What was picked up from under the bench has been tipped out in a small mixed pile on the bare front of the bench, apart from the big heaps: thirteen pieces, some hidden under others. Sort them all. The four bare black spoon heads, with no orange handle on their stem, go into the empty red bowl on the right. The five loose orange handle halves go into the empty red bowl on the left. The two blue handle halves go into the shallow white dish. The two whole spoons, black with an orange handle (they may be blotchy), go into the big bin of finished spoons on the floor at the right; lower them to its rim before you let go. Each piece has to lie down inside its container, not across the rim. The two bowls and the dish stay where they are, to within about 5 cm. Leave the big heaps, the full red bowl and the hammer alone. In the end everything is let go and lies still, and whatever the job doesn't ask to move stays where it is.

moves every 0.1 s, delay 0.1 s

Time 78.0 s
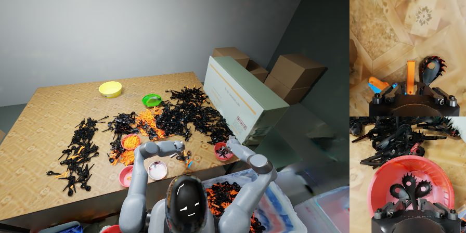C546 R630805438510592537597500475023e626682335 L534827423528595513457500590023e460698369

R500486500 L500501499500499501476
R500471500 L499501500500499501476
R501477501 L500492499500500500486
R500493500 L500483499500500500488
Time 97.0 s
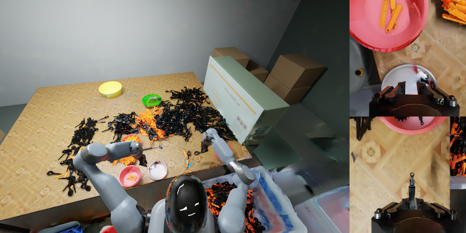C546 R578798430493599508518510402012e614725339 L453798395526597505490498599022e404660337

R531495505502501500490 L524504511500487499500
R534496505502502499490 L523504510500489499500
R535497506502503499490 L523504510500489499500
R534497508503502499490 L523504511500488499500
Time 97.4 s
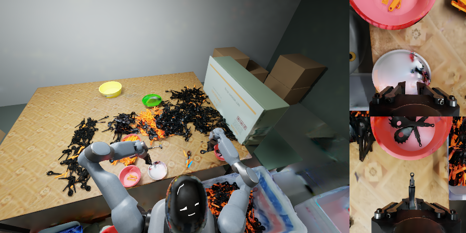C546 R590797431494599510516511402012e618725337 L462799400526596509471498596022e407662341

R535496508503502499490 L523503511501489499500
R535496507502502499490 L522503511501488499500
R535497507502502499490e503502496 L523504510500488498500
R535497507503502499490e503503496 L523504509500489498500
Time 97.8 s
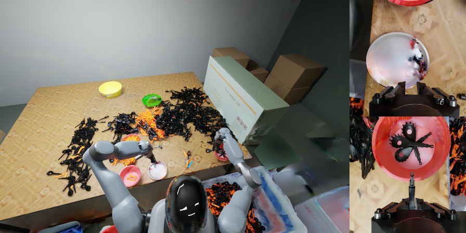C546 R604795434496599514514514402012e621724335 L472800405526595515454499589022e409666345

R534499505502503500490 L521504511500488499500
R536500505502503500490 L523504513500487499500
R535498506502502499490 L522503512501489499500
R535502506502502499490 L522504512501489499500e520501513
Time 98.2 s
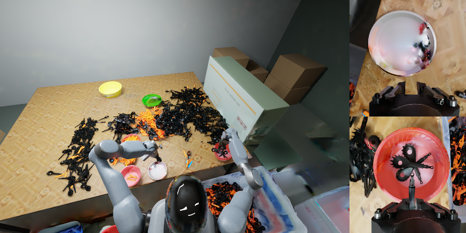C546 R618796436497599516512516402012e622724334 L482801409525595520439499579022e414669350

R534507507503502499490 L523504512500487499500e524500515
R532509505502503499490 L520503512501488500500
R523519503 L520504513501488499500
R514529503 L524504513500487498500
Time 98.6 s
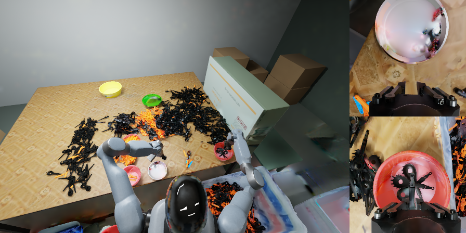C546 R630801439498598519509519402012e621724334 L492803415522594525423501564022e422671355

R508532501e488513504 L522503512500489499500
R505532498e488515503 L525503514501487499500
R500532500 L529504517501483498500
R499522500 L520503510501490499500
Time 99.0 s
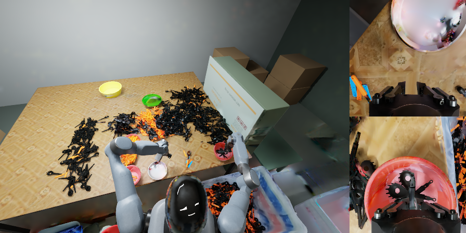C546 R632813439498598519509519402012e618727336 L502804419519594529413503549022e429674359

R500508500 L519503512501490499500
L525504516500484499500
R499499502 L523503511500490499500
R499499502 L520503513501489499500
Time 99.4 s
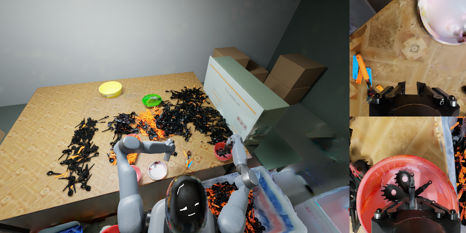C546 R632815438498598518509518402012e617728336 L511805424516593532407504536022e438678364

R499499502 L522505516501483499500
L523502510501490499500
L520502512501489499500e515519505
L522504516500484498500e519526506
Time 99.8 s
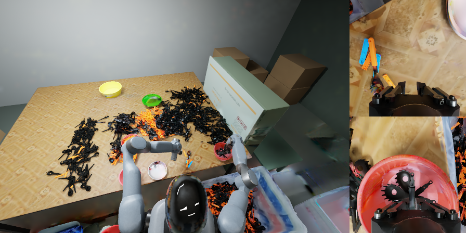C546 R632815438498598519509519402012e617728336 L520806430510593536401505513022e447684367

L523504509500490498500
L516502511501491499500
L515502512500489499500
L519503509500490499500e516522502
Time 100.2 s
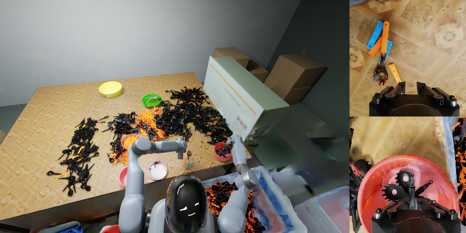C546 R632815439498598519509519402012e617728336 L528807433507593537400508501022e452691368

L513502509500491499500e510523501
L507503504500495499500
L505502504500496500500
L506502504500496500500
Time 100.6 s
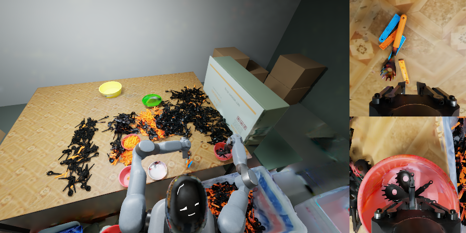C546 R632815439498598519509519402012e617728336 L531807435505592538401508492022e457697368

L508501504500496500500e506514500
L505501504500496500500e503516499
L506503503500496499500
L506502503500496500500
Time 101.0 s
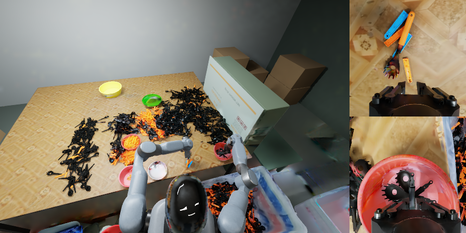C546 R632815439498598519509519402012e617728336 L535808437503592538401509487022e460701368

L505502502500497500500
L502501502
Le498507500
Le498506500
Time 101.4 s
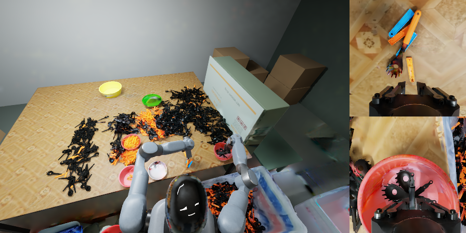C546 R632815439498598519509519402012e617728336 L536808438503592539402509485022e461702368

L499502499
hold
hold
hold
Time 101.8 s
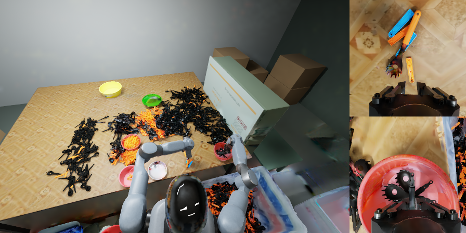C546 R632815439498598519509519402012e617728336 L535808438503592538402509485022e461704368

hold
R500500500500500500514 L500514505505499501500
R500500500500500500513 L500527509509499501500
R500500500500500500511 L500529503506500501500
R500490500 L499522506e504524496
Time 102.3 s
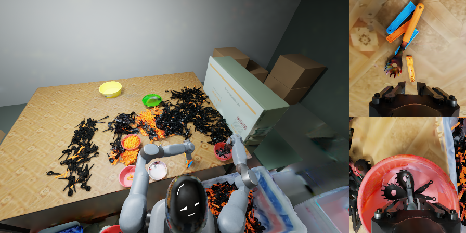C546 R632815439498598519509519402023e617728336 L535816440501589546402509485022e463708368

R500483500 L500517510e504524496
R501480501 L499518507
R502485499 L500514507
R501489499 L500509506
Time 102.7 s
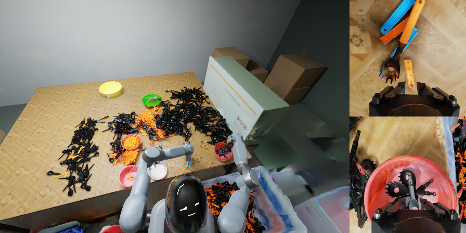C546 R631808439498598519510519402024e618727336 L536822444501588547402509484022e465715366

R502492499 L499508504
R501492499 L500508504e502513497
R501492499 L501508503e501515496
R502492499 L500508502
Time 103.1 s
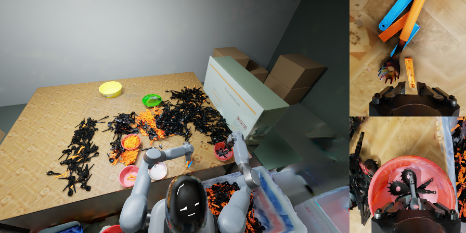C546 R632805439498598519510519402024e619726335 L535825445501588547402509485022e467718365

R502493499 L500507503
R502495498 L500505503
R501497498 L500503501
R501499499
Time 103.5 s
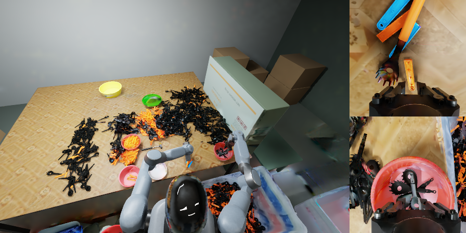C546 R631803439498598519510519402024e620725335 L535827446501588547402509484022e468721365

R502500498
R502500498
R501501498
R501501498
R502501499
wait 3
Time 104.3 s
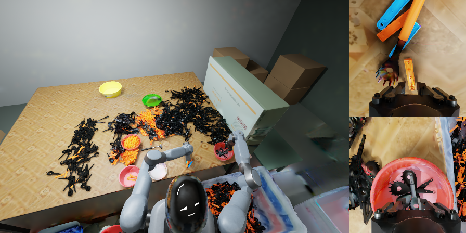C546 R632803439498598519509519402024e620725335 L535827447501588547402509484022e468721365

hold
R500491500 L500501499500500500477
R499481500 L500501499500500500477
R500484502 L500491499500500500487
